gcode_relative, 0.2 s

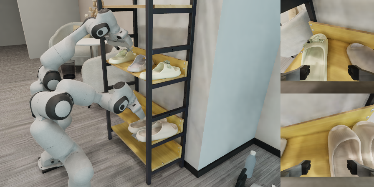R 473 -85 402, 53 11 -84, -7 -98 -18, 78. L 490 133 782, 50 16 -85, 33 -94 2, 78. Camera -172 -1080 1048, 51 77 -39, 83 -55 0

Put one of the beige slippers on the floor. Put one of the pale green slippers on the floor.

T1 G91 G1 X26.1 Y0.3 Z-23.5 A-0.3 B0.3 C0.6 S78.0
T2 G91 G1 X25.1 Y10.9 Z-25.4 A0.7 B0.3 C0.4 S77.7
